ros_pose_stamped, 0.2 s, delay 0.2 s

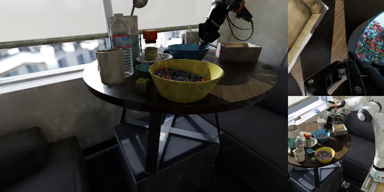R 616 -101 57, 9 43 -90, 17 88 44, 4. Camera 232 497 177, 72 -50 -48, -59 -81 -4
pose: {position: {x: 0.6156, y: -0.1013, z: 0.0567}, orientation: {x: 0.094, y: 0.970, z: 0.223, w: 0.022}}
gripper: {position: 0.0042}

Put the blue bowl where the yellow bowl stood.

pose: {position: {x: 0.6080, y: -0.1054, z: 0.0837}, orientation: {x: 0.092, y: 0.971, z: 0.222, w: 0.020}}
gripper: {position: 0.0005}
